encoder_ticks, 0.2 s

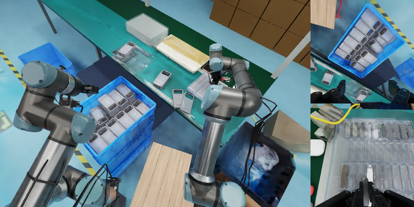R joints 79 -41 59 -98 -108 -57, 740 -400 55, -23 -26 -94, -74 67 0, 13. L joints 71 -127 112 -103 -82 -16, 373 356 420, 48 -2 -88, 2 100 -1, 88. Camera -82 48 1039, 55 0 -84, 3 -100 3
2944,1578,2724,937,825,1396,13,2859,606,3319,877,1111,1870,88

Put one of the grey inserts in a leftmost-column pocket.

2944,1572,2717,951,826,1397,13,2859,606,3319,877,1111,1870,88
